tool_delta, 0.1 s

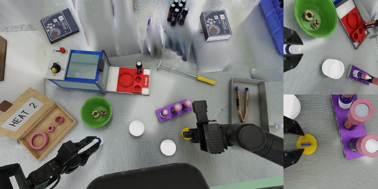R 228 766 27, -1 100 7, 100 0 9, 29. L -195 705 -9, 46 77 45, 71 0 -71, 21. Camera 830, 0 96 27, 100 0 0

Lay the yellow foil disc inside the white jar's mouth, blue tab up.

R499500525500500500499 L527501510500500500493
